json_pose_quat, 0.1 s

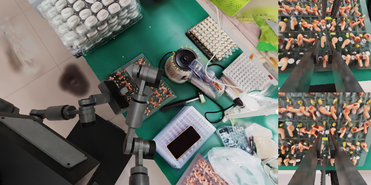R 512 -94 58, 8 -4 -100, -38 -92 1, 12. L 458 -58 50, 49 -26 -83, -41 -91 5, 14. Base. Camera 326 -194 903, 19 12 -98, 53 -85 0
{"right": {"position": [0.512, -0.094, 0.058], "rotation": [0.011, 0.980, -0.195, 0.041], "gripper": 0.012}, "left": {"position": [0.458, -0.058, 0.050], "rotation": [0.084, 0.937, -0.194, 0.278], "gripper": 0.014}, "base": [0.000, 0.000, 0.000]}

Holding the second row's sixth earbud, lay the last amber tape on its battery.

{"right": {"position": [0.510, -0.093, 0.057], "gripper": 0.010}, "left": {"position": [0.457, -0.057, 0.049], "rotation": [0.083, 0.937, -0.193, 0.278], "gripper": 0.013}}
